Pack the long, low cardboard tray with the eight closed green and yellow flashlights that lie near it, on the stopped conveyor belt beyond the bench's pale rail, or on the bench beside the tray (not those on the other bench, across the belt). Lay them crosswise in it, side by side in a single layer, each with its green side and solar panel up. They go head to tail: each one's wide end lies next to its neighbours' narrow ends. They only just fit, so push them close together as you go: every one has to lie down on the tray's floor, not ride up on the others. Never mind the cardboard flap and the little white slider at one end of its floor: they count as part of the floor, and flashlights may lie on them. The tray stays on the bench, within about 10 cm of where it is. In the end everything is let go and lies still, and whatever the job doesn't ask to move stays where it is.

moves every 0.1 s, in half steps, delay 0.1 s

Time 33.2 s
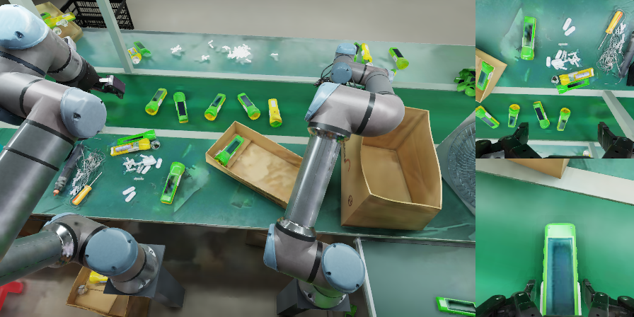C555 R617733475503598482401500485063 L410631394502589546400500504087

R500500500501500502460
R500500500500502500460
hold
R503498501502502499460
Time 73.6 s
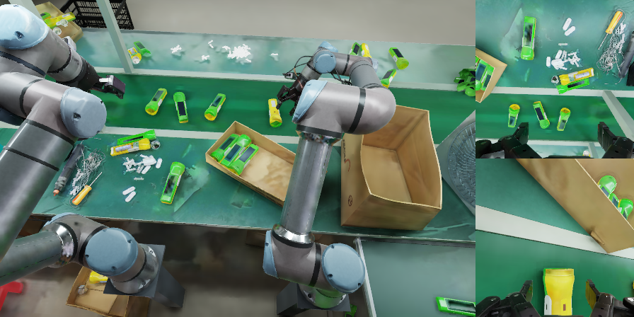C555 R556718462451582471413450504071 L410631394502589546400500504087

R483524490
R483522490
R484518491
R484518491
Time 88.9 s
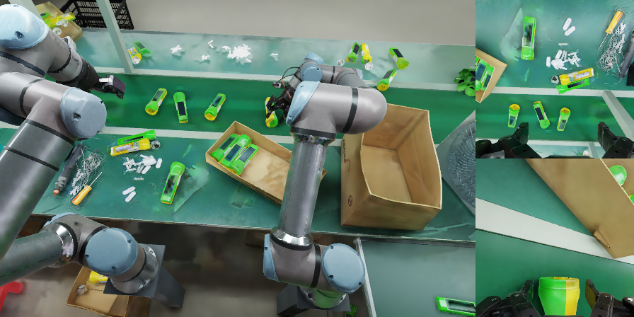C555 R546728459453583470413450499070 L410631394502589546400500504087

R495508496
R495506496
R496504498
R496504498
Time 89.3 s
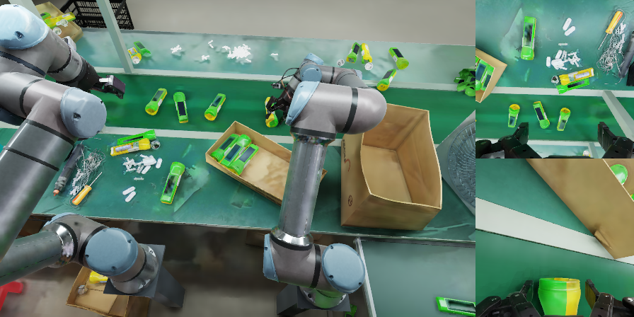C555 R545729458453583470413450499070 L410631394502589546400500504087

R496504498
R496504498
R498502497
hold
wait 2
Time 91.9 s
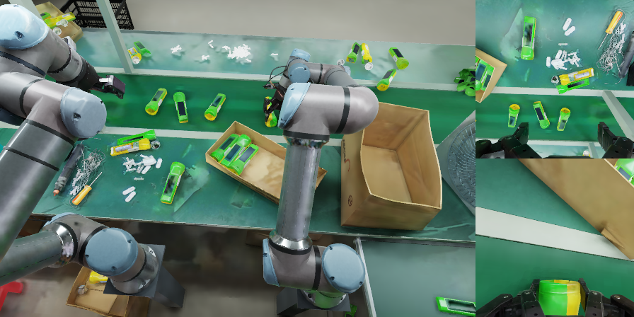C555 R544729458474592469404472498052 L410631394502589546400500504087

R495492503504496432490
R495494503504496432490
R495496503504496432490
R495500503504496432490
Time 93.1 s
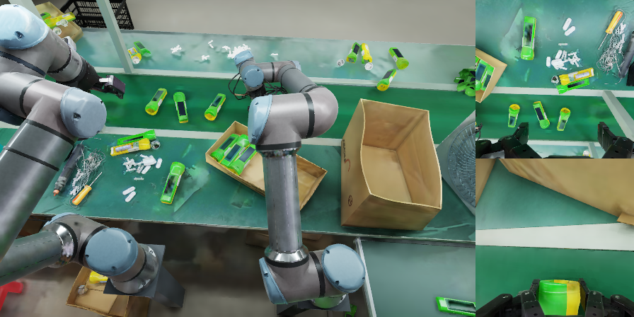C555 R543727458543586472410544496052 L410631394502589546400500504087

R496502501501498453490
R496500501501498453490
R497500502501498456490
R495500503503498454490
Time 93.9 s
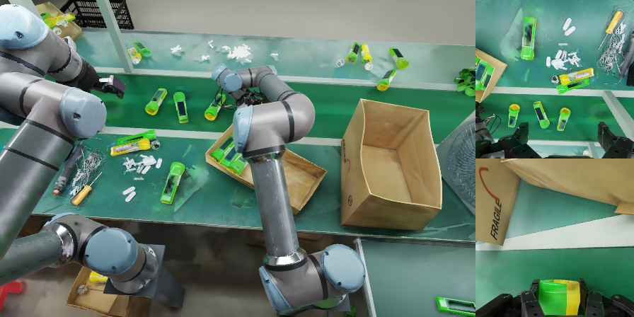C555 R542727458572564474433574495052 L410631394502589546400500504087

R498504501501498487490
R498504501501500494490
R500504500
R500504500
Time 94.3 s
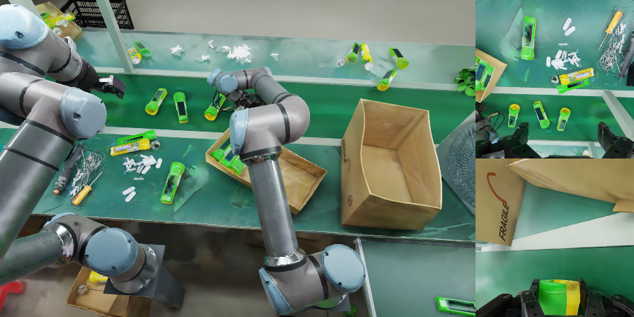C555 R541727458577559475438579495052 L410631394502589546400500504087

R500504500
hold
hold
hold
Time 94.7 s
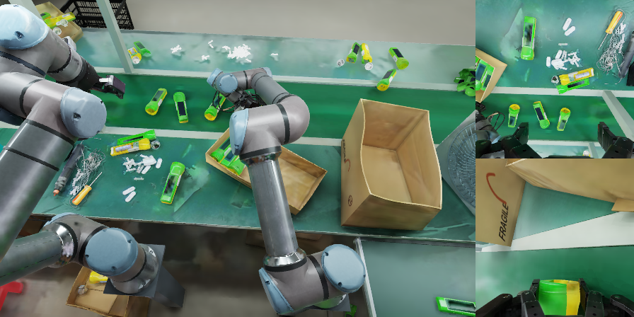C555 R541727458577559474439579495052 L410631394502589546400500504087

hold
R500498500500500500514
R500496500500500500511
R500494500500500500511
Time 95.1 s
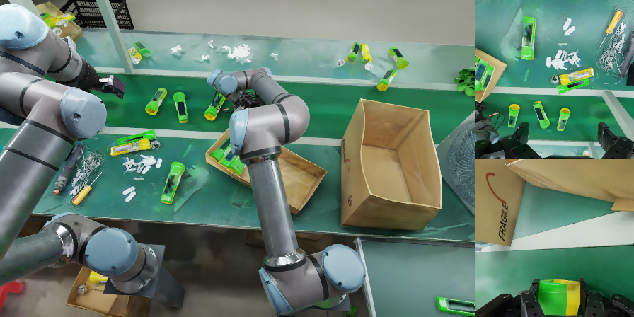C555 R541727458577559475439579495052 L410631394502589546400500504087

R500492500500500500511
R491486504500500500509
R481478508
R477478509
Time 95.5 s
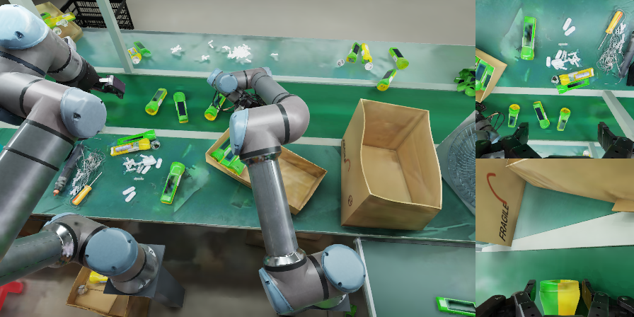C555 R541726458577558474439579495063 L410631394502589546400500504087

R472476509
R470478509
R476480507
R480478506499500513500
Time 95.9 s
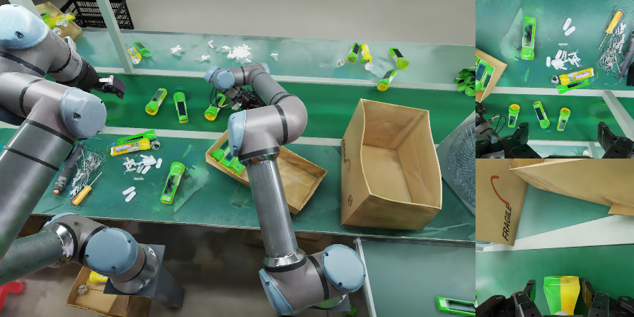C555 R538723459577559475439579495063 L410631394502589546400500504087

R485476506498500526500
R493472507497500541500
R500464510499502552500
R505470518503500557500
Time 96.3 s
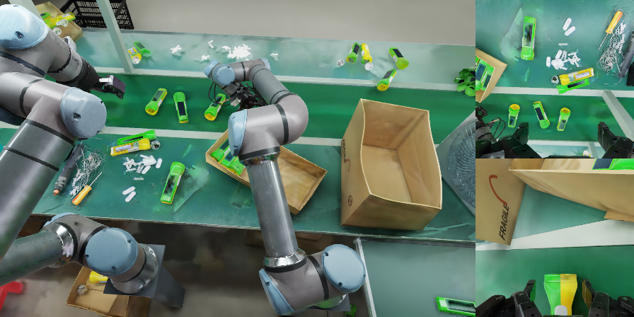C555 R536720460572565474432573495063 L410631394502589546400500504087

R505474525507500559500
R505480535511498555500
R504486541514496551500
R503492539514496541500
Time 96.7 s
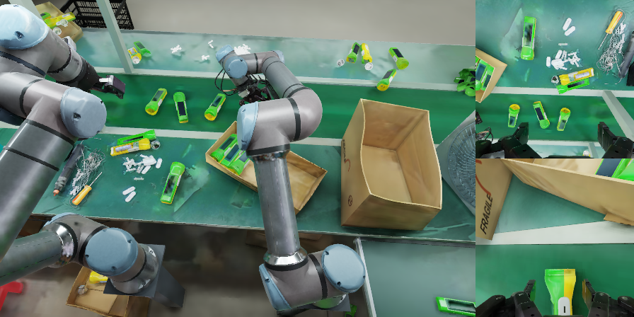C555 R536717463554580475417555496063 L410631394502589546400500504087

R504494541515496539500
R502498542516496537500
R504498541516496533500
R503498539516496533500
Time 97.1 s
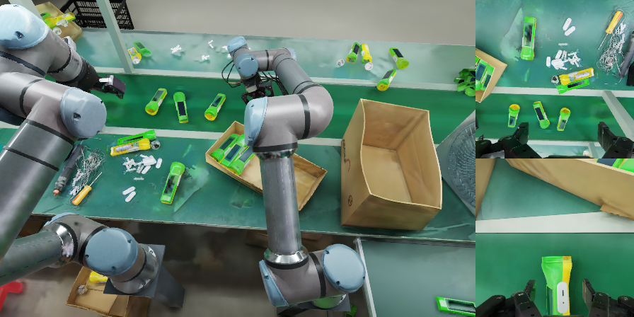C555 R536716467540590481409540497063 L410631394502589546400500504087

R503498537514498531500
R502498535513498530500
R503498532511498526500
R503498529511498524500
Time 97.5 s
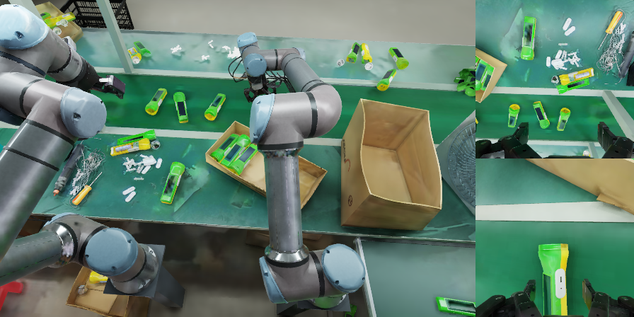C555 R537716472528595487404528498063 L410631394502589546400500504087

R502498528510498522500
R503498525509498520500
R503500522508498519500
R502500520507498517500
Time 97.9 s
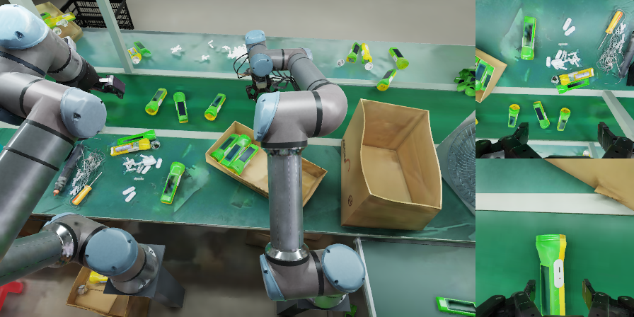C555 R537716475519598491402519498063 L410631394502589546400500504087

R503500518506498515500
R503500515506498513500
R502498513505500511500
R504498512505500511500
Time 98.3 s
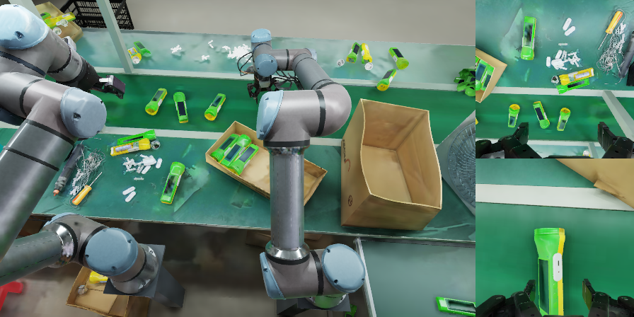C555 R537716478513599494401513498063 L410631394502589546400500504087

R502498511504500509500
R502498511504500509500
R502500511504500509500
R501500509503500508500
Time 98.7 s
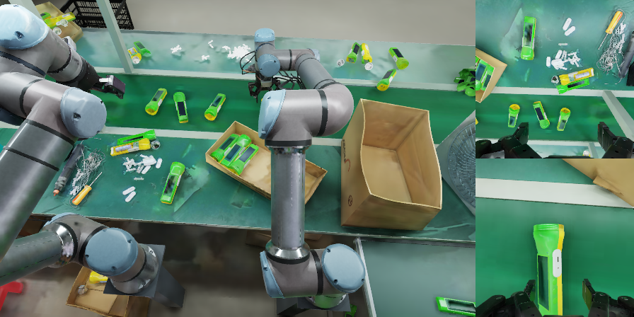C555 R537716479509600496400509498063 L410631394502589546400500504087

R501500509505500507500
R501500509505500507500
R503498508505498507500
R503498508503498508500
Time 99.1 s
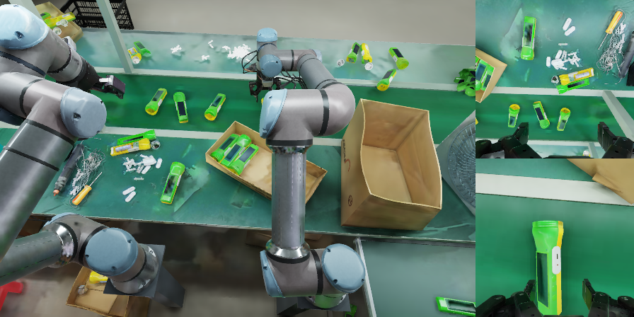C555 R537716480506600497400506498063 L410631394502589546400500504087

R503498508503498508500
R503498508503500508500
R501500509503500508500
R503500508503500508500
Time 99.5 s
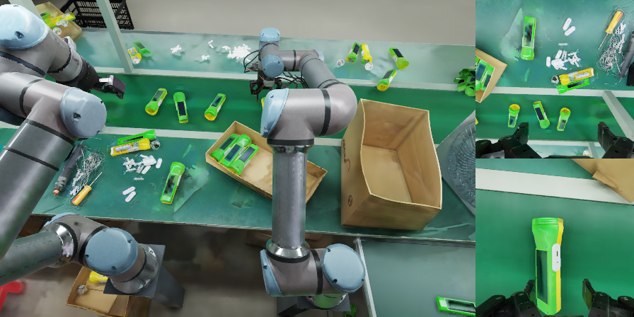C555 R537716481503600499400503497063 L410631394502589546400500504087

R502500506
R502500503
hold
hold
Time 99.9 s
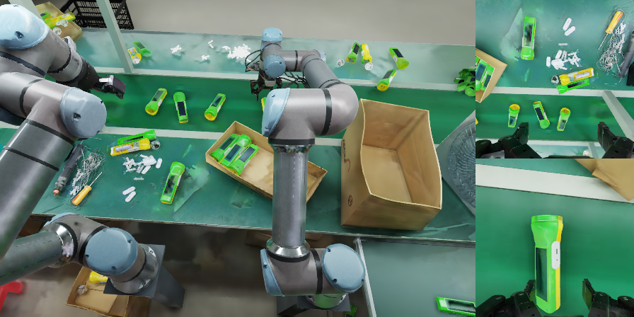C555 R537716482500600499400500497063 L410631394502589546400500504087

hold
hold
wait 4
R508506494500500510491
R514512488498498521491
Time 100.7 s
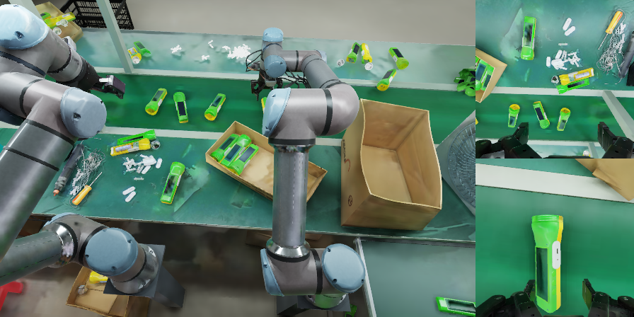C555 R537716482500600500400500497063 L410631394502589546400500504087

R519514485495498528491
R524518481495498535490
R526520477493498539500
R524520479495498538500
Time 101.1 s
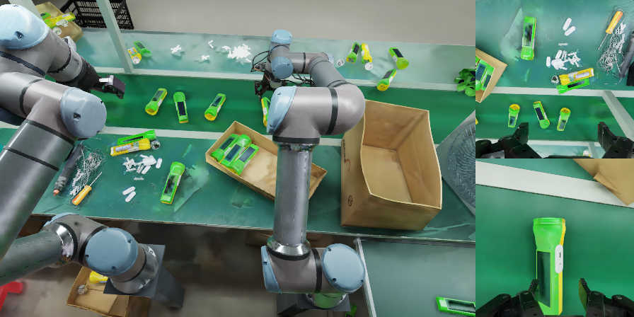C555 R539718480489599498401489496054 L410631394502589546400500504087

R526520477494498541500
R524520479494498541500
R522520480493498539500
R516524481494498533500
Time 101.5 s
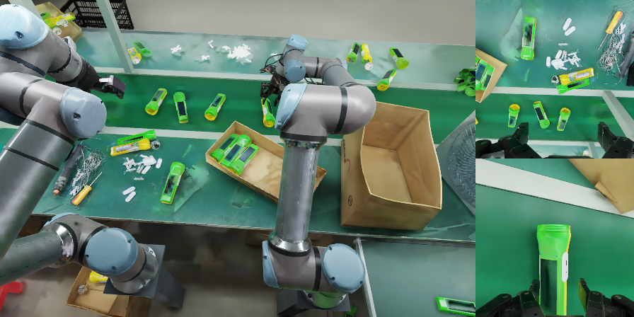C555 R542720478473596496404473496054 L410631394502589546400500504087

R510526483495498525500
R505532487496498519500
R502528489496498512500
R499528491498498508500
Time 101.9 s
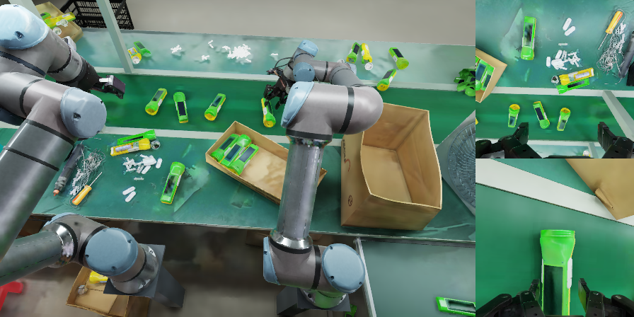C555 R544722476462592494408462496054 L410631394502589546400500504087

R495526493
R492526496
R493526497
R492526498
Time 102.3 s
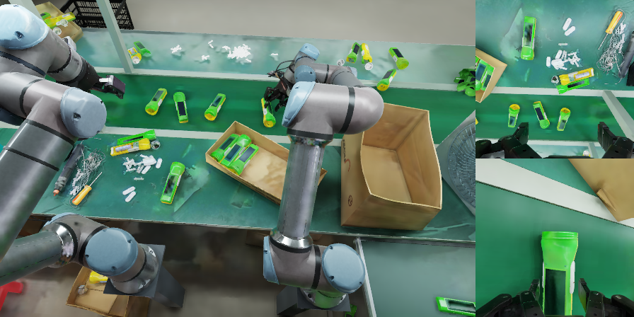C555 R544725475460591493409459495054 L410631394502589546400500504087

R492524498
R491520497
R491520497
R491518497
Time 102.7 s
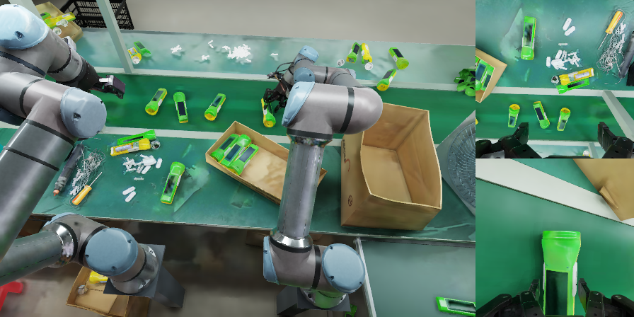C555 R543727475460591493409459495054 L410631394502589546400500504087

R492518498
R492516498
R493516497
R493514497
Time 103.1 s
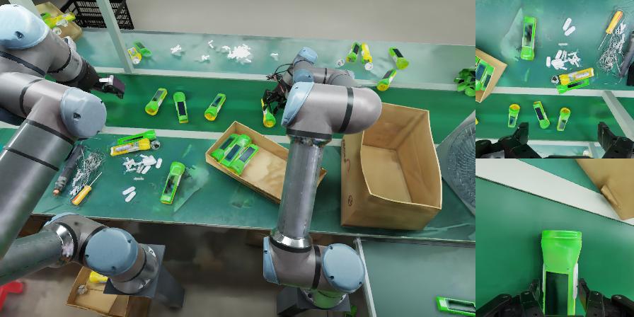C555 R542728475460591493409459495054 L410631394502589546400500504087

R493514497
R493514497
R493514497
R493514497
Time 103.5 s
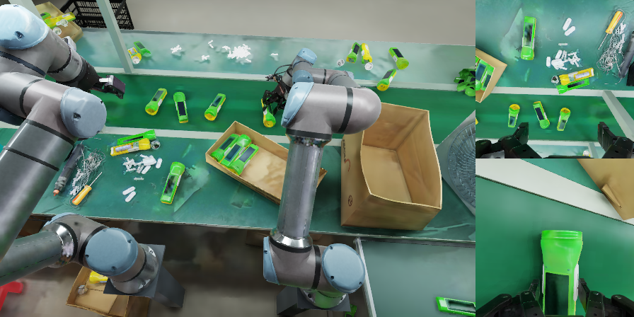C555 R542729475460591493409459495054 L410631394502589546400500504087

R493514497
R493514497
R493514497
R493514497
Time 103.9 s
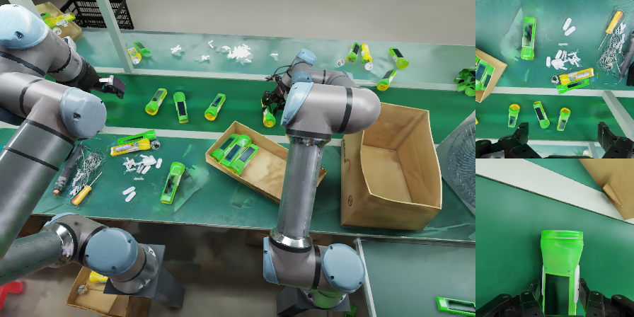C555 R542730475460591493409459495054 L410631394502589546400500504087

R494512499
R494510499
R494510499
R496508498
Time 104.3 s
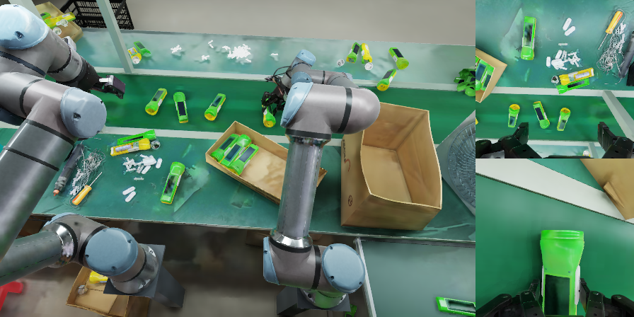C555 R541731475460591493409459495054 L410631394502589546400500504087

R496506498
R497506499
R497504499
hold
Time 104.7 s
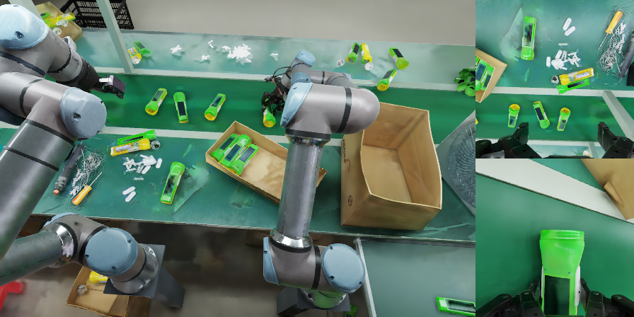C555 R541731475460591493409459495054 L410631394502589546400500504087

hold
hold
hold
hold
R501498502500500500460
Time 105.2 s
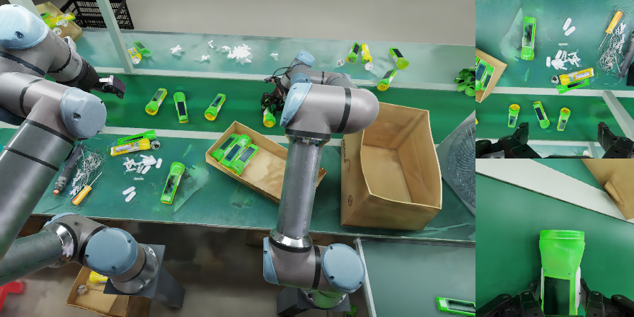C555 R541732475460591493409459495054 L410631394502589546400500504087

R502498499500500500460
R502500499500500500460
hold
R502500499500500500460
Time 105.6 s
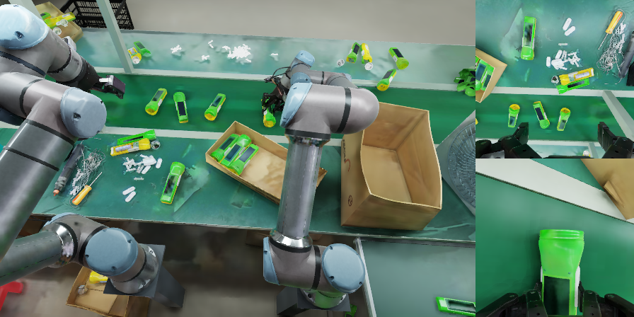C555 R541732475459591493409459495043 L410631394502589546400500504087

R502500499500500500460
R502500499500500500460
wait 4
R500488500
R500476500
R498472501
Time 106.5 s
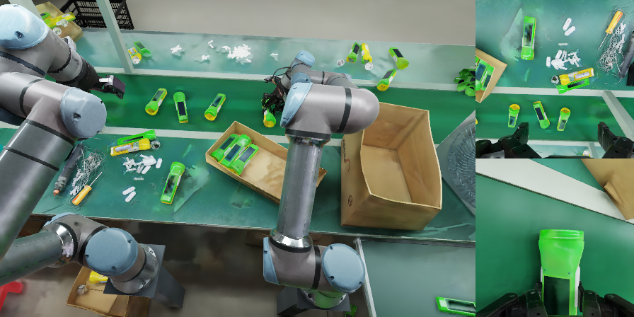C555 R541732474459591493409459495042 L410631394502589546400500504087

R499462503
R498456504
R498460504
R498456501
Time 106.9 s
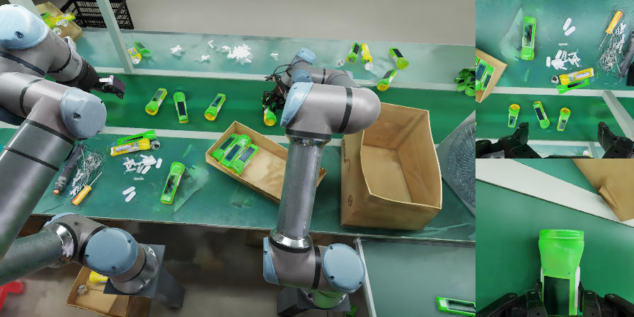C555 R541728474459591492409459495042 L410631394502589546400500504087

R498454501
R497460499
R498458497
R497456495
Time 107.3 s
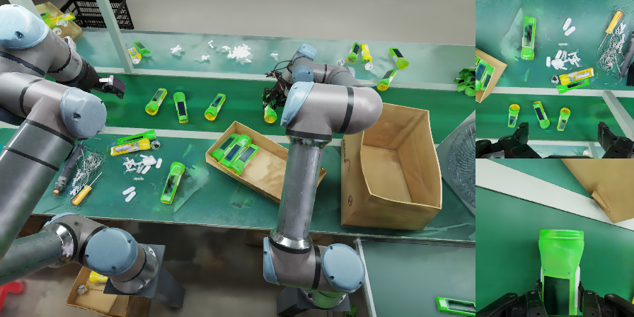C555 R541723474460591492409459495042 L410631394502589546400500504087

R497462495
R497458492
R496458491
R496462491
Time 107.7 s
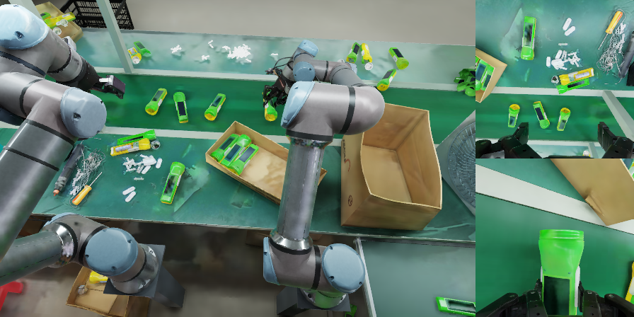C555 R541719473460591493409459495042 L410631394502589546400500504087

R496460488504490499490
R495460486508482502490
R496466488508480502490
R496474491522450504490
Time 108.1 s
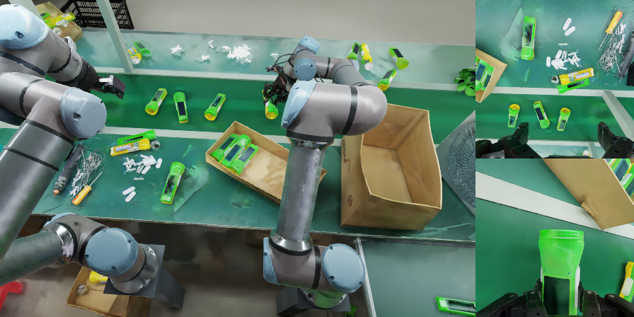C555 R541714472460591493409459492042 L410631394502589546400500504087

R497482495533422506490
R496490498546396507490
R497494499553380510490
R496496501558370511490
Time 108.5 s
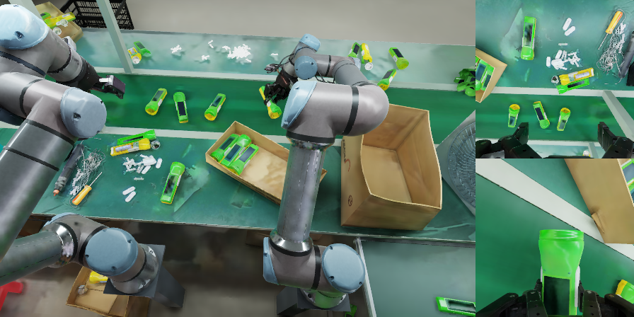C555 R541712471460591492416460463042 L410631394502589546400500504087

R496496501560366512490
R496496501561364511490
R496498501561364511490
R497498502547396509490
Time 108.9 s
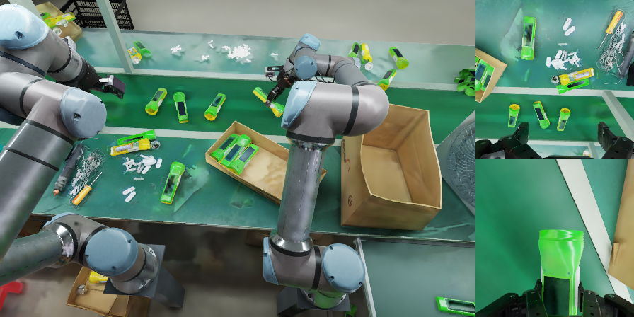C555 R541712471460591493452472417042 L410631394502589546400500504087

R497498502532428504490
R497498502518460502490
R496498501508480502490
R496498501504490502490
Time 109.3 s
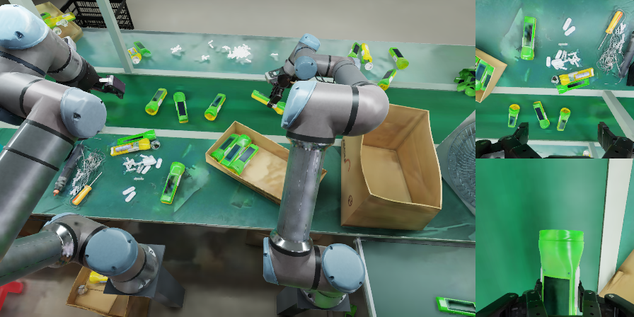C555 R541712471460591493485486402042 L410631394502589546400500504087

R496496501
R497496502
R498498501
hold
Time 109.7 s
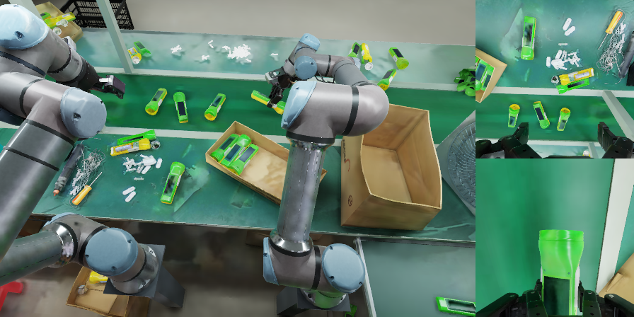C555 R540712471459591493489487402042 L410631394502589546400500504087

hold
hold
hold
R498498494502500499490
R494490480507492495490
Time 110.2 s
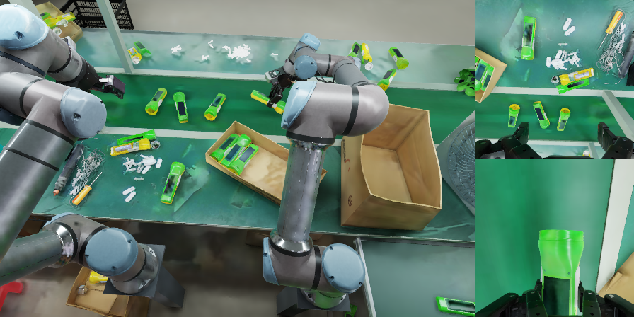C555 R540712471459591493488487402042 L410631394502589546400500504087

R485476454515480494490
R477456424525464490490
R467444389533450487490
R462436356540436484490
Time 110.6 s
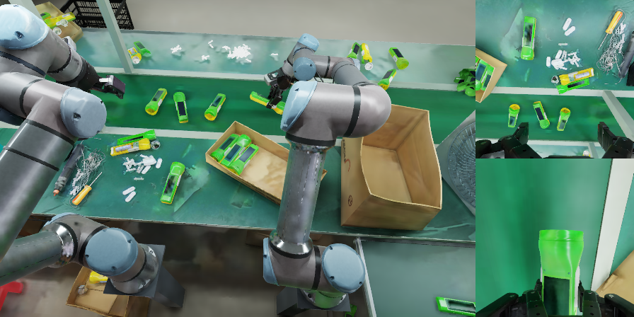C555 R539709467461592495495492400042 L410631394502589546400500504087

R457436325545426481490
R457440297550418478490
R459450275552414476490
R462464262552412474490
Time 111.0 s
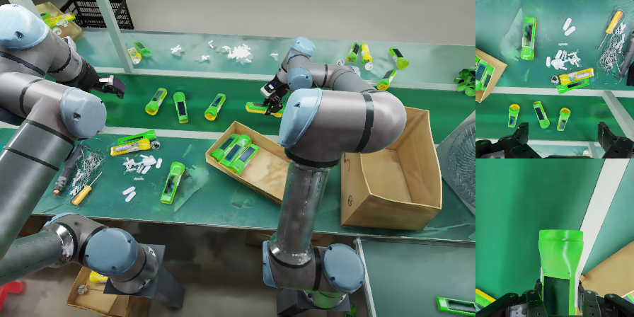C555 R534702447469595501523509403042 L410631394502589546400500504087

R468478257551414472490
R476494261547416470490
R482508277543424470490
R488516299537432472490
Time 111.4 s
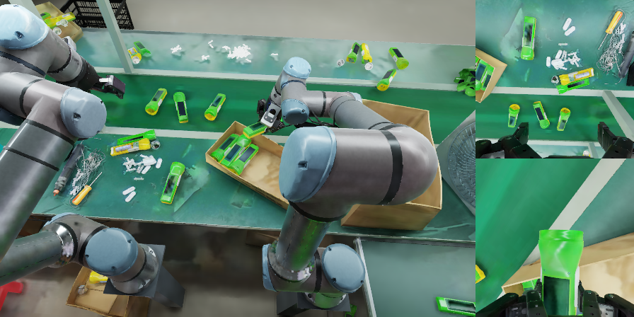C555 R529698419477597512557523421042 L410631394502589546400500504087

R493520335530444477490
R497518376522458482490
R500514420514474488490
R501510453510484493490
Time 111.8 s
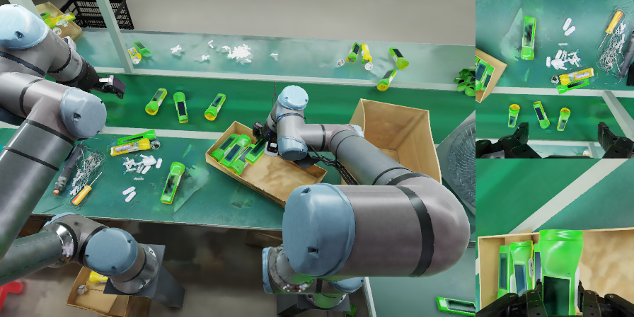C555 R528700399483596520576526441042 L410631394502589546400500504087

R500506476505492497490
R501502487
R500500493
hold
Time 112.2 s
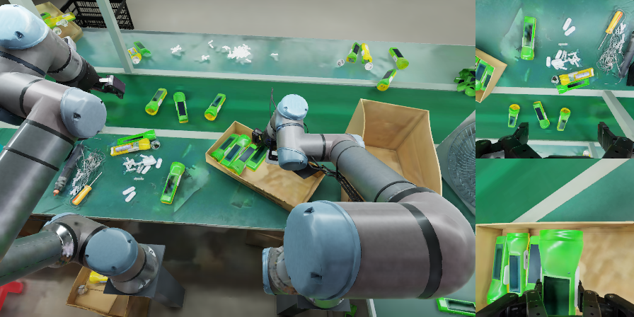C555 R528701394484596522580526445042 L410631394502589546400500504087

hold
hold
hold
hold
